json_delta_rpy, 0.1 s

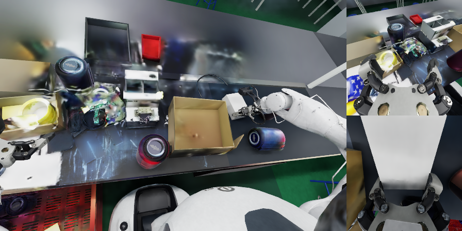R 479 -425 29, 24 5 -97, 20 -98 0, 107. L 353 449 221, 89 -36 -29, -38 -93 0, 120. Camera 150 205 711, 40 -29 -87, -13 -96 27

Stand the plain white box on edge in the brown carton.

{"right": {"position": {"x": 0.1, "y": 1.0, "z": 5.3}, "rotation": {"roll": 0.0, "pitch": 0.0, "yaw": -0.4}, "grip": 0.55}}
